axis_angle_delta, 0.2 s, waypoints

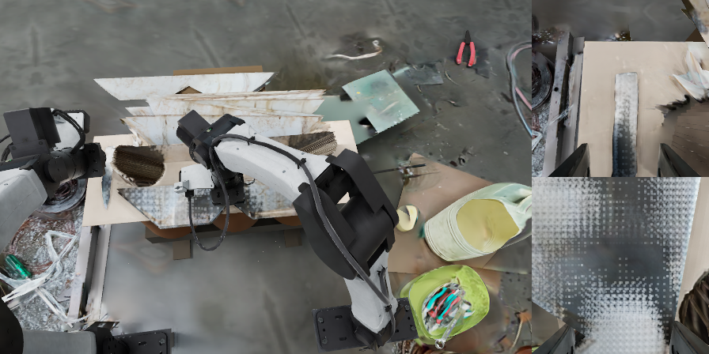R 312 7 32, 1 0 -100, 100 0 1, 55. L 403 295 79, 56 0 -83, 1 -100 1, 39. Camera 50 -9 724, 38 -10 -92, -12 -99 6

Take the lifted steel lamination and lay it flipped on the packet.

right position: -0.5 0.2 3.3; rotation: 0.23 -0.97 -0.02 6.0; gripper: 4.8
left position: -0.6 -0.3 1.1; rotation: 0.26 0.33 -0.91 3.5; gripper: 4.0
